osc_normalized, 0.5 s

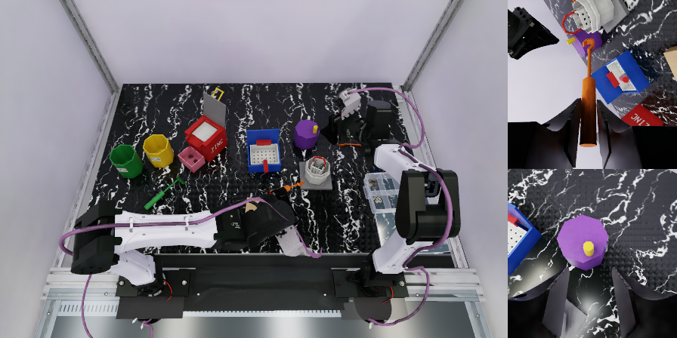R 453 -217 139, 73 55 -40, 59 -80 -2, 42. L 191 -53 193, 60 -55 -58, -26 55 -79, 16. Camera -176 11 952, 51 1 -86, 0 -100 -1

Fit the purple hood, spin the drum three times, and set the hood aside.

[0.022, -0.008, -0.053, -0.005, 0.023, 0.002, 0.01, -0.014, 0.048, -0.005, 0.012, -0.003, -0.004, 1.00]
